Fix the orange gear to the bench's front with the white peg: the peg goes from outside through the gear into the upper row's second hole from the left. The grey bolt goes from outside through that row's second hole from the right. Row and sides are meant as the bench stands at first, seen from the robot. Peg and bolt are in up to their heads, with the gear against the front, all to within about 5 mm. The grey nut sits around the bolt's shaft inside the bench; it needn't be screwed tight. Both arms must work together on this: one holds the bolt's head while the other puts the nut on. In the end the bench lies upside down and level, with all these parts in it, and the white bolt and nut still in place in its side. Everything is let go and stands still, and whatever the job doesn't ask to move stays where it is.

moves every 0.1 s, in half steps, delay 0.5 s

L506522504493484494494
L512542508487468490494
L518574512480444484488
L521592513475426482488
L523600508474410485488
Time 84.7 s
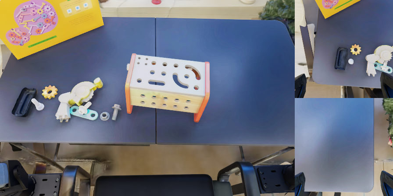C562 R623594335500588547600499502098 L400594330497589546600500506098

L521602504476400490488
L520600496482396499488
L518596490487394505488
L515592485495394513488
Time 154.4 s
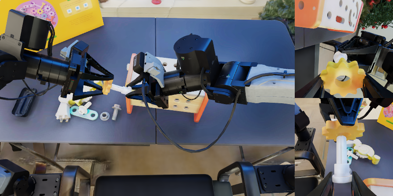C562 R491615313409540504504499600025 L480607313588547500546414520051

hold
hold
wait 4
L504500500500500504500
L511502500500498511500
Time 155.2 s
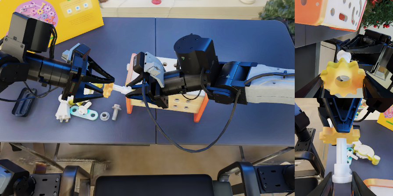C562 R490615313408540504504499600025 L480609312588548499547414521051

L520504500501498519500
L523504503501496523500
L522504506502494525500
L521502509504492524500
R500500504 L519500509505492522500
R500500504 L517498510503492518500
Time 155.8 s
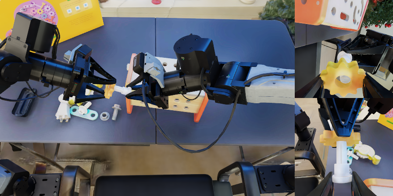C562 R490615313408540503503500600025 L482610312587550498549416521051

L513496510503494512500
L510494509502494506500
L510496504
L510498502
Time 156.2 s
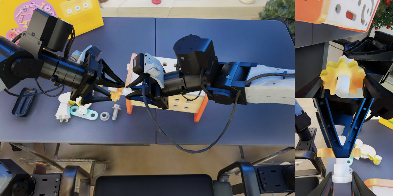C562 R490615312408540503503500600025 L486612311579561497560423522051

R498498496 L510500502
R498498496 L507504501
L506506500
L505508496
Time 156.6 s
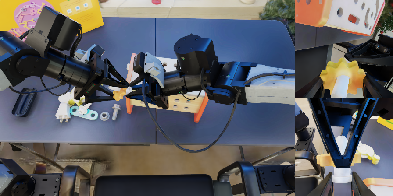C562 R491615313409540504504499600025 L487612312576565499563426522051

L505510496
L502510495
R497496497 L501508493
R497496497 L501508493
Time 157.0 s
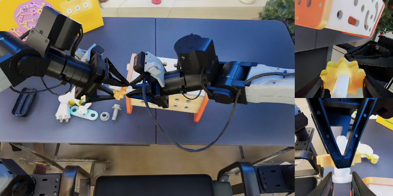C562 R491615314409540505505499600025 L487612313576565501563426522051

R497496497 L501508493
R497496497 L501508493
R497496497 L501508493
R497496497 L501506493
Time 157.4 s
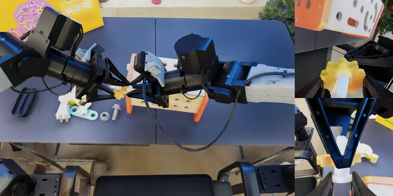C562 R491615314409541505505499600025 L487613313576565501563426522051

R497494497 L502506495
R497494497 L502504495
R497494497 L500504496
R497494499 L500504496
R497494499 L500504496
R497494499 L500504496
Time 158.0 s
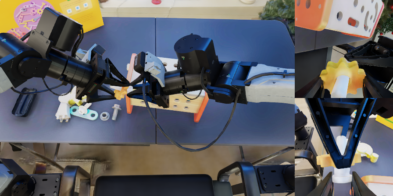C562 R491616314409541505505499600025 L488613313576565501563425522051

R497494499 L501504497
R498494501 L501504497
R498496501 L501504497
R498496501 L501504497
R498496501 L501504497
R498496501 L501504497
R498496501 L501504497
R498496501 L501504497
R498496501 L503504497500502494500
R498496501 L506506498501502487500
R498496501 L506506498498502479500
R497496499 L507506495494504476500
R497496497 L506508493492504480500
R497496497 L507506491491504484500
R497496497 L505506491492504490500
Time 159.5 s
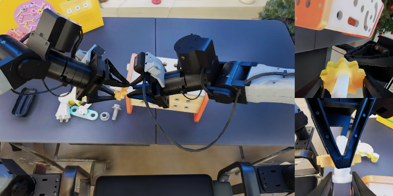C562 R491616314409541505505500600025 L488613313578562503561423521051

R496496495 L505506491491506495500
R496496495 L505506491492506497500
R497496497 L505506491492506497500
R497496497 L503506492492506497500
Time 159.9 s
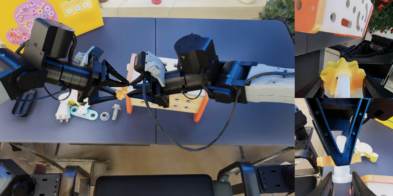C562 R491616314409541505506500600025 L488613313584554504552417520051

R497496497 L504506494495506498500
R497496497 L504506494495506498500
R497496497 L504506494495506498500
R497496499 L504506494495506498500
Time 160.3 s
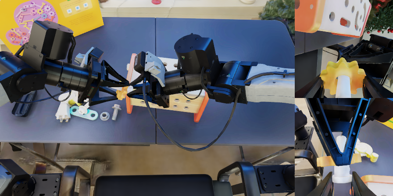C562 R491616314409541505505500600025 L488613313585552504550416521051

R497496499 L504506494495506498500
R497496497 L504506494495506498500
R497496497 L504506494495506498500
R497496497 L504506494495504498500
R497496499 L500504496495504498500
R497496499 L498500494494504500500
R497496499 L493496494494506502500
R497496499 L488488496496504502500
R499496503 L488484503501504502500
R501496508 L486482508
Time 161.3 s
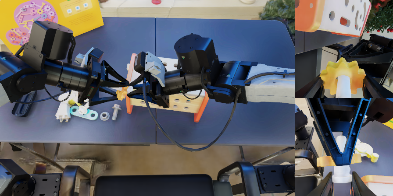C562 R491616314409541505505500600025 L488613313586552503550416521051

R502500510 L487484510
R505502511 L488484514505500502500
R504502509 L490486513
R504502509 L492486516
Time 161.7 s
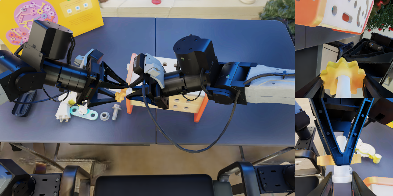C562 R491615313409541503503500600025 L487613311585552500551417523051

R505504511 L492488516
R504504509 L492488516
R504504509 L492488516
R504504509 L492488516
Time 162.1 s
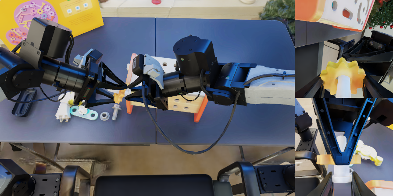C562 R490615312408539502502500600025 L487612310585553498552418522051

R506506508 L494492516
R505510507 L496494510
R506510504 L495496509
R505510502 L496496506
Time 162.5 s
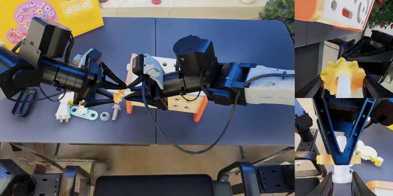C562 R490614312408539502502500600025 L487612310585553498553418522051

R504510500 L498496505
R504508500 L499496503
R504508498 L501496502
R504508498
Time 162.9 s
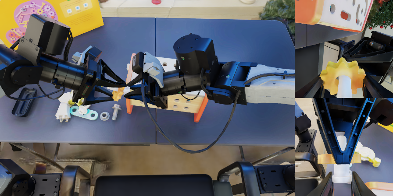C562 R490614312408539503503499600025 L486611311584554499553418521051

R502508499
R502508499
R501506497
R501506497
R501506497
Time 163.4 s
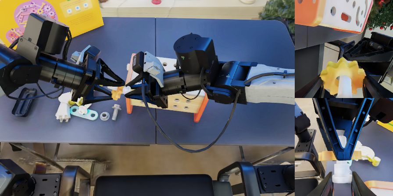C562 R490614313408539503503499600025 L486611312584554499553418521051

R502506499
R501506497
R501506497
R501506497
R501506497
R501506497 L502498499498500505500
R502506499 L503496501498500512500
R501504497 L506498504501498517500
R501504497 L511500506502500521500
R500504496 L513500505504500516500
R500502496 L516500506506502510500
R500502494 L517500504506502504500
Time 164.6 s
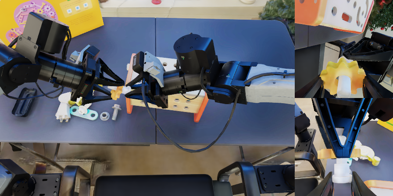C562 R490614313408539504504499600025 L485611312583556499554419523051

R500500494 L516498502
R499500492 L513496501
R497498493 L513494501
R498498494 L513494501
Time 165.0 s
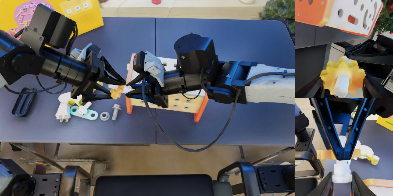C562 R490614314408540504504499600025 L486611312577564499562426525051

R498498494 L513494501
R498498496 L511494500
R498498496 L507494501
L504494500
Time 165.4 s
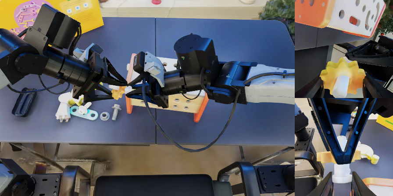C562 R491615314409540505505499600025 L486612313575566500564427524051

L504494498
L504494498
L504494498
L502496499
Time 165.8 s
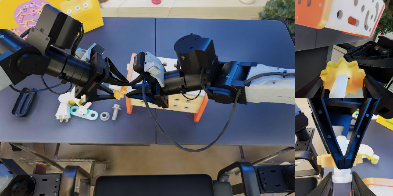C562 R491615314409540504504499600025 L487612313575566500564427524051

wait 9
L500500500
hold
L499504498
L497508499
L495510498
L494514496
L494514496
L492516497
R497504499 L491516495
R497504499 L493516494
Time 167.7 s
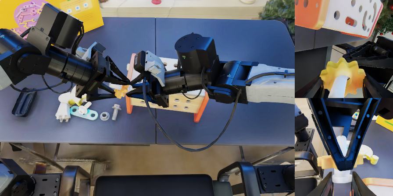C562 R491614314408540505505499600025 L488611313576565501563426523051

L493516494
R499506498 L493518494
R499504498 L492518492
R499504498 L491516493
L491512495
L494510496
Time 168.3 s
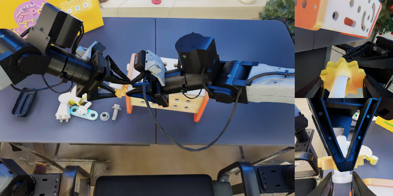C562 R491614314408539505505499600025 L488611313576565501563425522051

L495510498
L496508500
R500498504 L496506500
R500498504 L496506500
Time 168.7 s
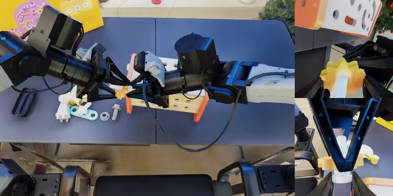C562 R491614314408540504505499600025 L488612313577564500562425522051

R500498504 L496504502
R499496503 L496504502
R501496502 L499502503
R501494502 L499502503
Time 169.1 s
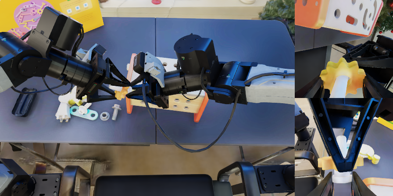C562 R491615313409540504504500600025 L488612313577564500562425522051

R500494500
R500496500 L497502503
R500496500 L499502503
R500496500
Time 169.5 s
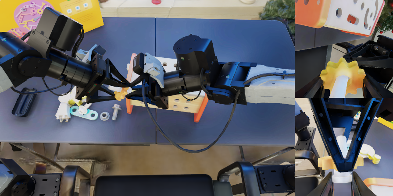C562 R490615313409540504504500600025 L488613312577564499563425522051

R500496500
R500496500 L497502503
R500496500
R500496500 L501502502500500494500
L504502500501500487500
L504504500500500478500
L504504498496500476500
L501504497492500480500
L501502497490500482500
L501502497491500489500
L501502497491500493500
L499502498492500497500
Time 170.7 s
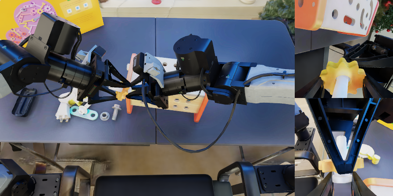C562 R490615313409540504504499600025 L488613313581559501557420519051

L499502498494500496500
L499502498494502496529
L499502498495502498529
L502494499499502498515
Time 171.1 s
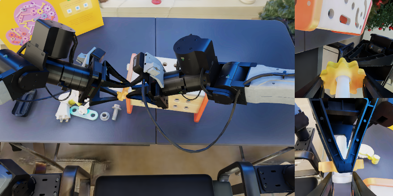C562 R490615313409540504504499600025 L489613313585552501551416520051

L505492502
L503492503
L503492503
L503492503
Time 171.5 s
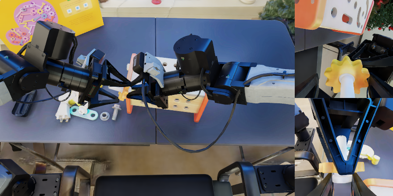C562 R490615313408540504504499600025 L488615312585552500551417523079

L503492503
L484482504
L467472505
L446464510506498500500
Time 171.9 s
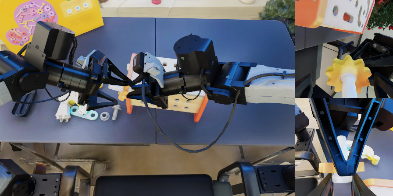C562 R490615313408540504504499600025 L488614312586552499550417523080

L435454510512498502500
L421466513515492515500
L413482519520488528500
R509504496497510499490 L394514527522480552500
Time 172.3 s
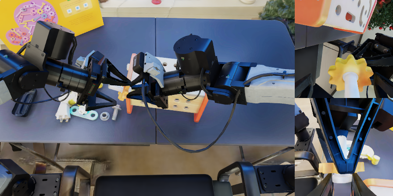C562 R490615313408540504504499600025 L487615312585553498551418526080

R516508491495520498490 L378538534522474573500
R525514487487542495490 L357544527522474588500
R524518479482558494490 L341542523519474596500
R524520479477578492490 L337530514516478595500
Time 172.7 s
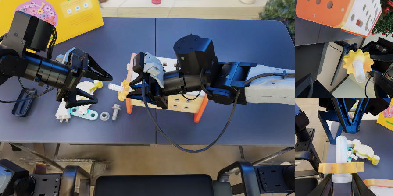C562 R490615313408540504504499600025 L474613313581559500556424534080

R528522488474594489490 L339518509514482592500
R533524495474604489490 L369506507514488574500
R534512503477610492490 L396496506513492557500
R528492510483614501490 L433490506512496538500
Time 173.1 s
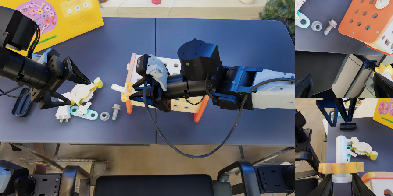C562 R493615311410541512514502599025 L456619314555583508574447542080

R522494510484616502490 L457488507510500524500
R521508504484616502490 L474488506511500515500
R516508498488616507490 L480488504509500511500
R509506496492610516490 L484488502508500510500
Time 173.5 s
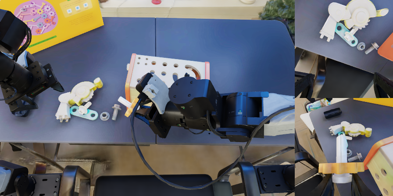C562 R496620302425555538550509586025 L436623313518598511585479549080

R500510494496604521490 L486488502508502508500
R494534502499586524490 L490490502507502506500
R488558507502570525490 L494494500
R493580520499546518490 L496498500
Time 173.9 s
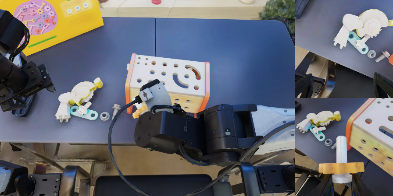C562 R502620299462569562587504549025 L431623314508599513586487550080

R498588531498530510490
R505582539493516503490
R513574542490510496490
R514548533491504495490
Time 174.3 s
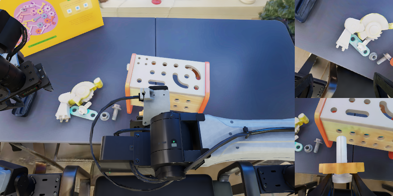C562 R505622297494573568600505504025 L429622314505599516586488549080

R512526523491500495490
R509512511496496495490
R507504506
R508500503
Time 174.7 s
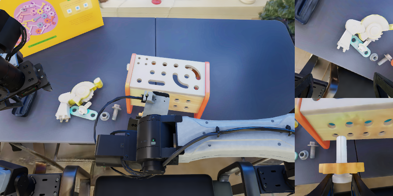C562 R504634302500576565598512486025 L429622314504599516587488549080

R508498503
R507498506
R507498506
R505498507
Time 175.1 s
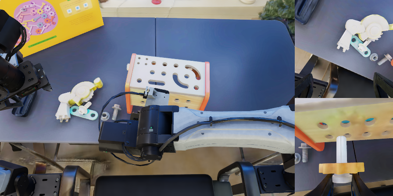C562 R505638304501579561598511485025 L429622314504599516587488548080

R504498505
R502496506
R502496506
R500496504
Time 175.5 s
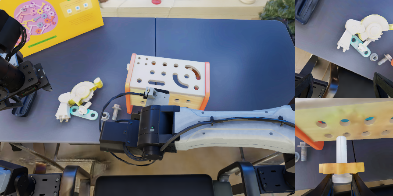C562 R505638304501579561598510486025 L429622314504599516587488548080

hold
hold
hold
hold
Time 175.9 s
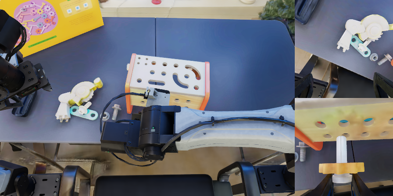C562 R506638304501579561599510487025 L429622314504599516587488548080

R502502506
R505504511499502503490
R505504511
R508504510
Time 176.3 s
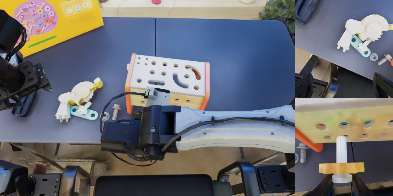C562 R506638305501578562599510486025 L429622314504599516587488548080

R506506510
R505506507
R506506504500500500490
R504504500
R504502498
hold
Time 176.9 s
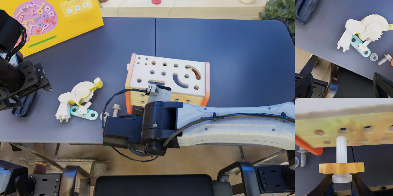C562 R506638307500578562598511485025 L429622314504599516587488548080

hold
hold
hold
hold
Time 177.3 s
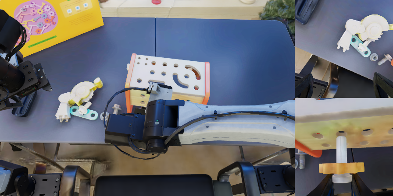C562 R507638308500578562598512485025 L429622314504599516587488549080

hold
hold
R500502500
R499502503
R500502504
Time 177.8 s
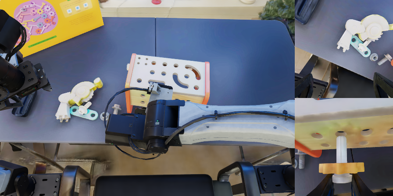C562 R507638308500578562598511485025 L429622314504599516587488549080

R501504508502500499490
R503504512
R504504514
R503500512
R502500510
R502500510
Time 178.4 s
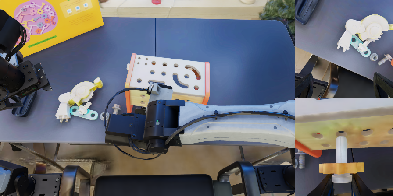C562 R507639308500578563598512486025 L429622314504599516587488549080

R502500510
R504500509
R504500509
R503500507
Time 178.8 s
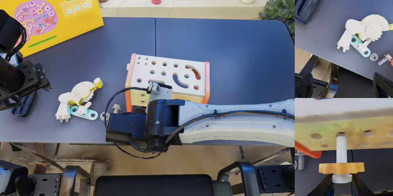C562 R507639309500578563598511486025 L429622314504599516587488549080

R502500506
R502500504
hold
hold
hold
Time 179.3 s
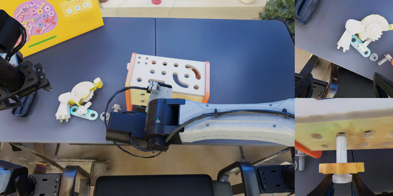C562 R507639309500578563598512486025 L429622314504599516587488549080

R499500498
R500498494
R498498490502502499490
R496496486
R494496485
R489498485501502502490
R488498488
R486500486
R488506486
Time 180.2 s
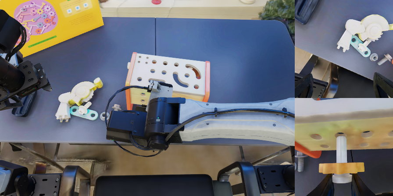C562 R508639310501578563598511485025 L429622314504599516587488549080

R487510484
R487510484
R489512485
R493516488
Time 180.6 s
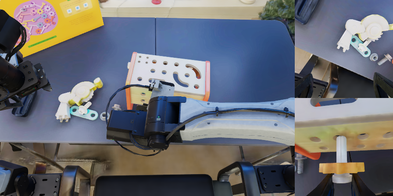C562 R508638310502577564598511484025 L429622314504599516587488549080

R497516493
R498510496
R499504498
hold
